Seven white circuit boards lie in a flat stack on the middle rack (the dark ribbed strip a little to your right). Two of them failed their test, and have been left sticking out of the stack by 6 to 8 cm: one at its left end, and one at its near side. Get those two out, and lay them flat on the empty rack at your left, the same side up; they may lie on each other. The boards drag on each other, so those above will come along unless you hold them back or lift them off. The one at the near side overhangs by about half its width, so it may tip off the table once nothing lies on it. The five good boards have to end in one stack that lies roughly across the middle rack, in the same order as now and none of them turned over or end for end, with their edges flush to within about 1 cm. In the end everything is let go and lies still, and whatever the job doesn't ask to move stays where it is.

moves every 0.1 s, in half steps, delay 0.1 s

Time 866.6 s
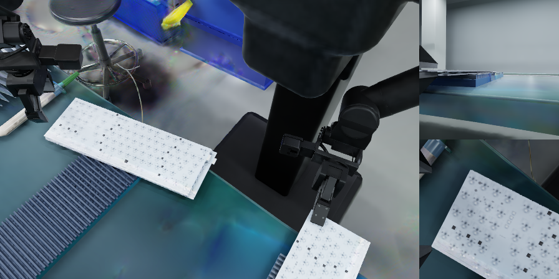C557 R404664380499600500505500400081e426557443 L553674313458499409500600500014e623606366

R501510504502520499500 L515504524502506499500
R501512504500520500500 L527502556502516496500
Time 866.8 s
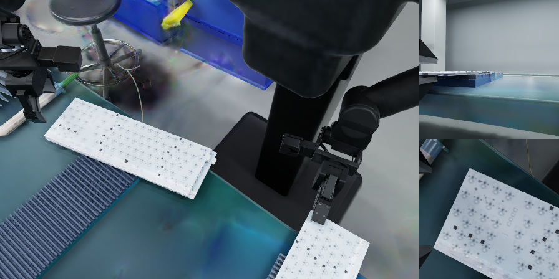C557 R404665381499600500497500400081e426557444 L554673315457499410499600499017e624605366

R502512506500520500500 L530500579503526495500
R501512507502520499500 L493494572508544491500e553472455
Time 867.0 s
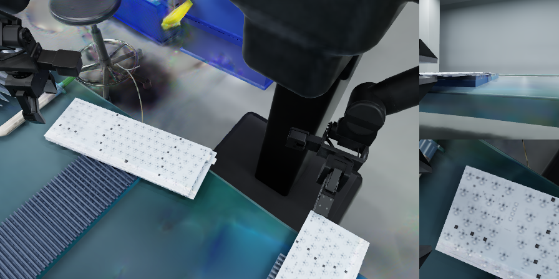C557 R404666381499600500490500400081e426557444 L556673322450500414501600499017e628603364

R501512504500520497500 L452486551508558491500e556482424
R500512503499520498500 L430474538505562493500
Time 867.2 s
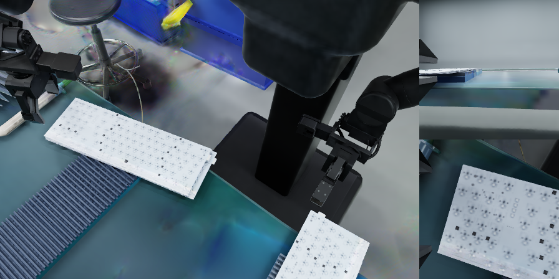C557 R403667382500600500481500402081e426558444 L550671328429505430506600502017e634600356

R500512506500520500500 L429474540506562492500
R501512504502520499500 L429474540506562492500
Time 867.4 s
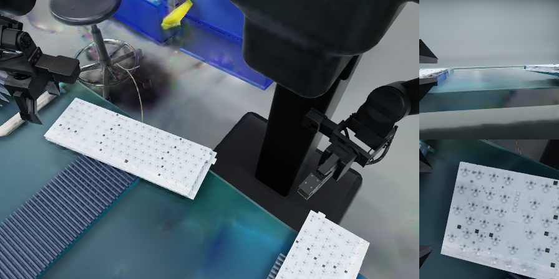C557 R403668382500600500474500403081e426558444 L542669333415510447510599502017e638599346

R501512504502520499500 L427474538505562493500
R501516502500520500500 L414482529506560495500
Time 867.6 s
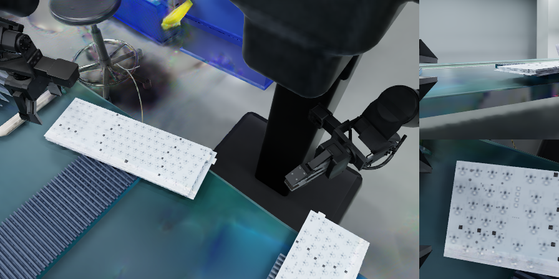C557 R402670382499600500467500406081e426558443 L535667337406513468513599502017e639598336

R503520503500518500500 L401488519505558493500
R507524502502510499500 L389500500502546496500
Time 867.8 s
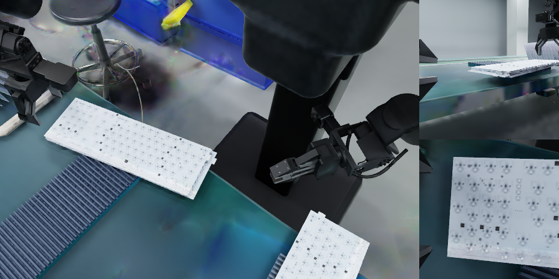C557 R402671383499600500462499407081e426559443 L527667339403516483516599502017e638600329

R506526500502506499500 L383514486502534499500
R504526502 L391518483502522499500
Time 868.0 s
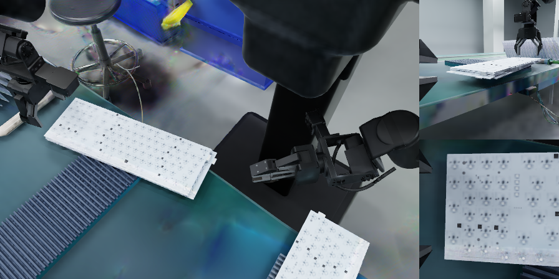C557 R403673382500600500460500408081e425559442 L516668338402517496517599501017e634604324

R504522502 L405518484500516500500
R506518500 L426512497500508500500
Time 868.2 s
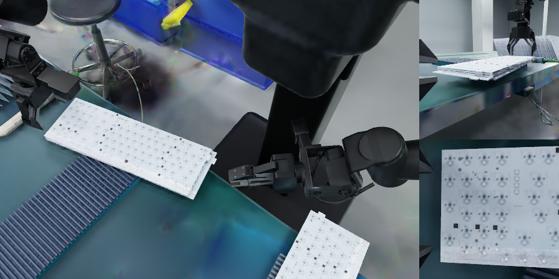C557 R403676382500600500460500408081e425560441 L504670336402517503517599499017e627610322

R507516499 L440510504
R507510499 L458506515
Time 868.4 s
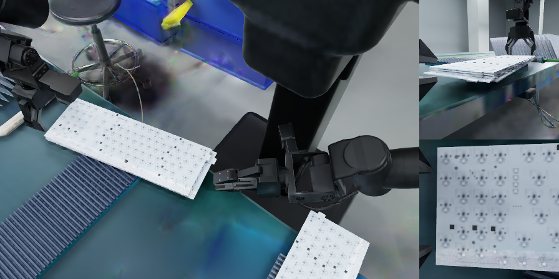C557 R404677382500600500460500408081e425561440 L500671336402517503517599499017e624613322

R509506498 L470504515
R509504498 L478504514
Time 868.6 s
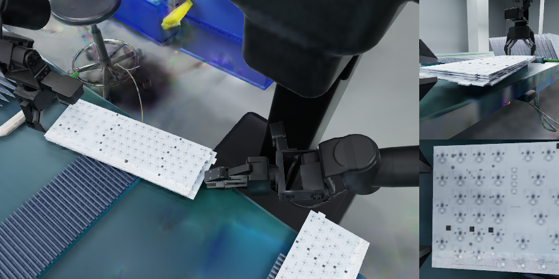C557 R404677382499600500460500408081e424561440 L496671338401517503517599499017e622615323

R510502497 L480502514
R509502498 L480502514
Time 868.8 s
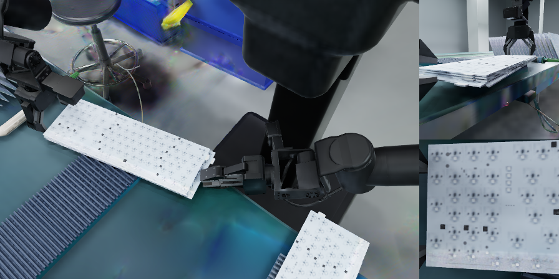C557 R404677382499600500459500409081e424561440 L495671338401516503516599499017e621616324

R500500500 L500500500500500500500
R500500500500500500500 L500500500
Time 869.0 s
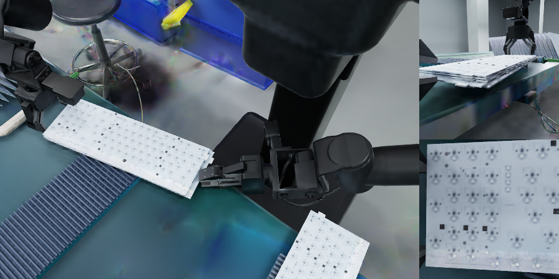C557 R404677382499600500460500409081e424561440 L496670337401516503516599498017e621616324

L504506499
L507504499
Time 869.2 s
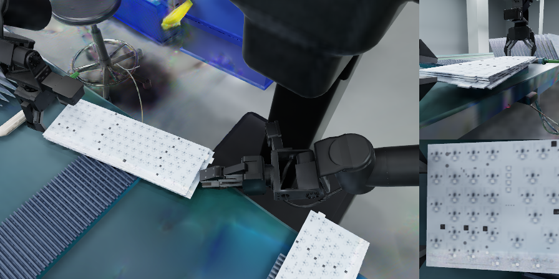C557 R404677382499600500459500409081e424561440 L495670337401516503516599498017e621615324

L507504499
L503502503
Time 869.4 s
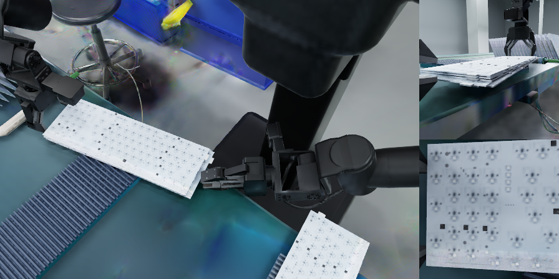C557 R404677382499600500459500409081e424561440 L496671337401516503516599498017e621615323

L503502503
R502500499 L501502504
R503500497 L497502505
R503500497 L497502505
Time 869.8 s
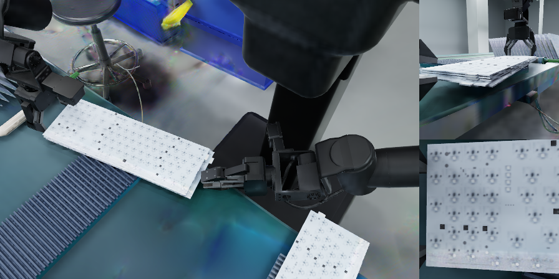C557 R404677382499600500459500409081e424561440 L495671337401516503516599498017e621615324

R505500496 L497502505
R506500495 L497502505
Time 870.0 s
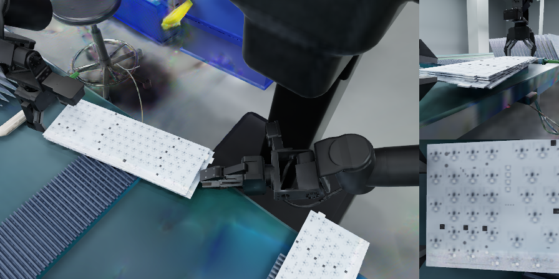C557 R404677382499600500459500409081e424561440 L495671337401516503516599499017e621616324

R506500495 L495502507
R508500494 L494502505
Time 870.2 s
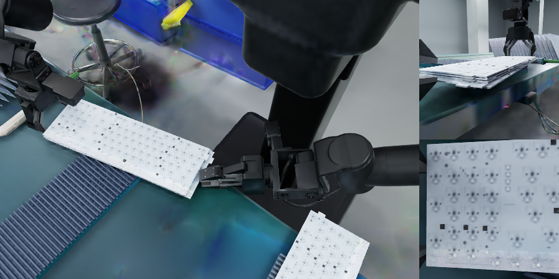C557 R404677382498600501459500409081e424561440 L495671338401516503516599499017e621616324

R509500492 L494502505
R509498492 L494502505
